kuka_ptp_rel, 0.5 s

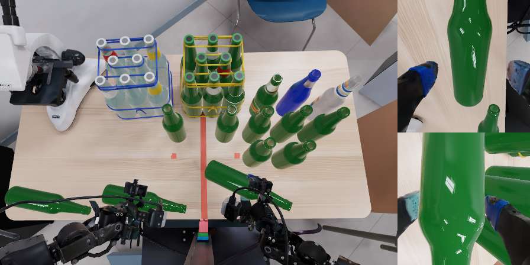R joints -16 51 -49 113 -26 -3 -41, 184 -128 102, 63 16 -76, 77 -16 61, 65. L joints -14 -71 69 122 -6 -29 48, 134 189 101, 15 -4 -99, -97 20 -15, 74. Camera 155 -4 873, 25 2 -97, -1 -100 -2

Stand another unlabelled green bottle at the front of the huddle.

R: PTP_REL {A1 0.25, A2 7.64, A3 -3.06, A4 5.30, A5 -11.61, A6 8.36, A7 -5.94}
R: GRIP(23.7)
L: GRIP(75.1)
